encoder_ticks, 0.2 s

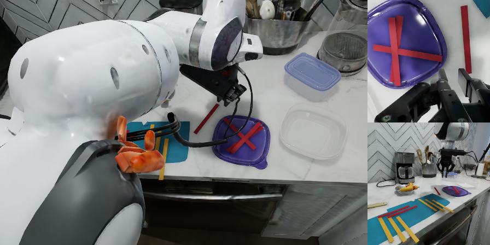R joints -9 -5 -3 -124 0 120 18, 512 -106 109, 0 0 -100, 50 87 0, 22. Camera 27 -191 702, 53 25 -81, 26 -96 -12
1951,1996,2010,637,2050,3418,2251,22

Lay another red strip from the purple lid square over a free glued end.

1933,1988,1994,606,2049,3448,2218,32
